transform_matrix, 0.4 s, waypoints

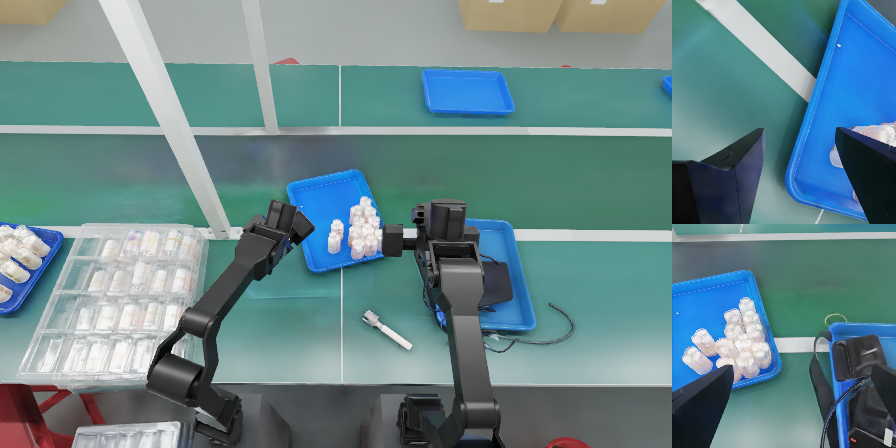R 349 -214 278, 76 -1 -65, -1 -100 0, 86. L 399 102 136, 57 -1 -82, 56 -73 40, 43. Camera -83 -22 950, 56 -1 -83, 0 -100 1
right matrix: 0.646 -0.014 0.763 0.349 -0.007 -1.000 -0.013 -0.214 0.763 0.003 -0.646 0.278; gripper: 0.086
left matrix: 0.599 0.558 0.574 0.399 0.687 -0.727 -0.010 0.102 0.411 0.400 -0.819 0.136; gripper: 0.043

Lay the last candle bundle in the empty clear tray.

left matrix: 0.768 0.056 0.639 0.424 0.087 -0.996 -0.017 -0.010 0.635 0.069 -0.769 0.116; gripper: 0.044
